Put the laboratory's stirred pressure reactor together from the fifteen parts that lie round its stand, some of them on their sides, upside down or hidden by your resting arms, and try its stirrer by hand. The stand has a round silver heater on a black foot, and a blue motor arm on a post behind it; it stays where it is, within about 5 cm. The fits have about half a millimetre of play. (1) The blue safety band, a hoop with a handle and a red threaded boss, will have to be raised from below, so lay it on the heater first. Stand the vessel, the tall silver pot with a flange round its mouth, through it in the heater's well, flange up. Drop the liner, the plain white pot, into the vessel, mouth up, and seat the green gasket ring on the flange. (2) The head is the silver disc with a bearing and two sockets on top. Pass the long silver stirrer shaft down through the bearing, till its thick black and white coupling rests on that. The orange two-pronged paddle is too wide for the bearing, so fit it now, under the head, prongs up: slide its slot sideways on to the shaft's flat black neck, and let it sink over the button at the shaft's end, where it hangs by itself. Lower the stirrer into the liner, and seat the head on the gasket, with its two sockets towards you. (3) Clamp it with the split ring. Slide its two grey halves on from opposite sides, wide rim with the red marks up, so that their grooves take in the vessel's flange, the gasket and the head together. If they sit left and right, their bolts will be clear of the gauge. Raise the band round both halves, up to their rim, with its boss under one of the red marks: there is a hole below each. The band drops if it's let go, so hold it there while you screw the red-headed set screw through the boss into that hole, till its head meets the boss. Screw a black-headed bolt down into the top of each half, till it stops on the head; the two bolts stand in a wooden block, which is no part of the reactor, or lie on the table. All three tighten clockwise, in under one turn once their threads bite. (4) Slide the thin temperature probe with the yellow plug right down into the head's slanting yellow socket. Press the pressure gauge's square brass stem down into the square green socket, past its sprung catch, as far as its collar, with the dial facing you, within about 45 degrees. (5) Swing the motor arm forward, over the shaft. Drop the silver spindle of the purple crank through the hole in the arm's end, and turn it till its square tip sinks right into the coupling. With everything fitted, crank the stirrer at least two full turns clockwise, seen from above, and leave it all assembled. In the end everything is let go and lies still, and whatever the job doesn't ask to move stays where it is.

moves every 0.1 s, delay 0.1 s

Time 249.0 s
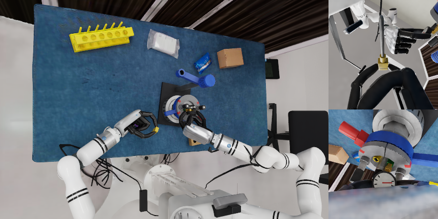C565 R618693261522570568406533497037e715647214 L578690245581445478543529586016e524663172

hold
R501501498501503502490
R501501498503505505490
R501504497501504503490
R501507497
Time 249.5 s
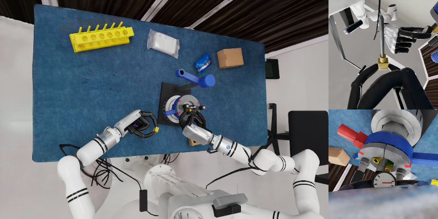C565 R619694261523569569405530502037e715652212 L578690245581445478543529586016e524663172

R502510496498500498490
R503512495496500497490
R504515494495500497490
R504513495496500498490
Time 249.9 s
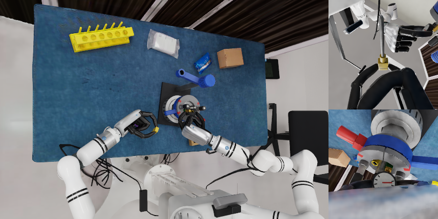C565 R619695260523569568405531501037e715653211 L578690245581445478543529586016e524663172

R505513496496501498490
R505514495496501498490
R504514495496501498490
R505515495496501498490
R505516495496501498490
